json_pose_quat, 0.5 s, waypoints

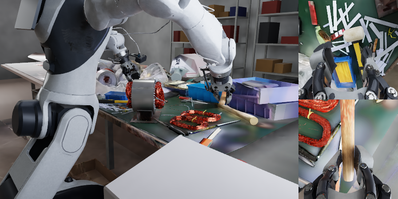R 399 -454 152, 52 25 -82, 52 -85 8, 24. L 379 147 156, 31 -30 -90, -90 -40 -18, 53. Camera -448 -1048 396, 60 76 -24, 79 -62 0
{"right": {"position": [0.399, -0.454, 0.152], "rotation": [0.045, -0.913, -0.273, -0.301], "gripper": 0.024}, "left": {"position": [0.379, 0.147, 0.156], "rotation": [0.039, 0.807, -0.547, 0.219], "gripper": 0.053}}

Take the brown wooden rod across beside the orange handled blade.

{"right": {"position": [0.378, -0.521, 0.080], "rotation": [0.033, -0.947, -0.142, -0.285], "gripper": 0.000}, "left": {"position": [0.351, 0.174, 0.113], "rotation": [0.080, 0.867, -0.458, 0.178], "gripper": 0.052}}
